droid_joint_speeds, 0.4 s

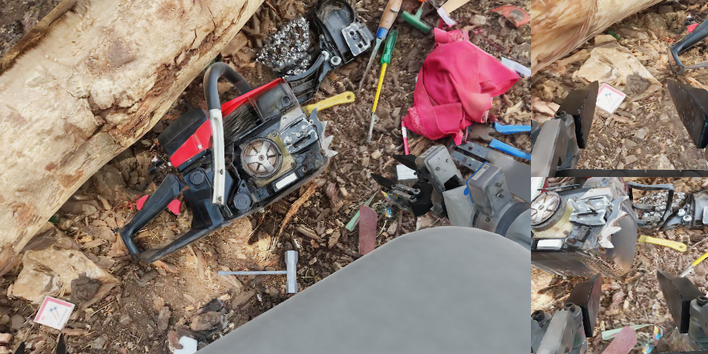R joints -120 50 41 119 35 -9 -2, 300 -320 218, 76 18 -62, 20 -98 -3, 48. L joints 113 -60 -40 -119 -23 16 10, 320 265 215, 75 -26 -61, -30 -95 3, 56. Camera 84 25 1191, 29 -16 -94, -50 -87 0

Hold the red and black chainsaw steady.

[0.26, 0.11, -0.14, 0.25, 0.17, -0.59, 0.41, 0.75, -0.59, -0.16, 0.53, -0.09, 0.11, 0.56, -0.25, 0.46]
